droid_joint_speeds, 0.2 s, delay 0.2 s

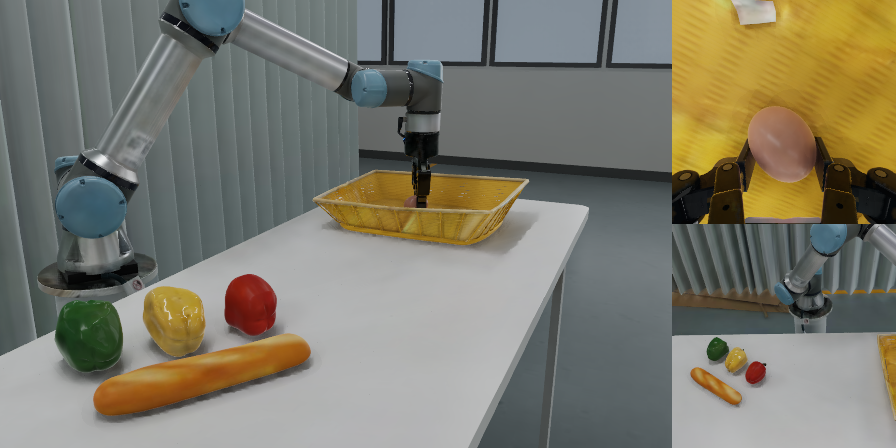R joints 171 -124 -81 -65 90 202, 242 660 37, 0 0 -100, -85 53 1, 49. Camera 1364 -224 393, -83 49 -27, 51 86 0

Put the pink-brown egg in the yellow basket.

[0.00, 0.00, 0.00, 0.00, 0.00, 0.00, 0.91]
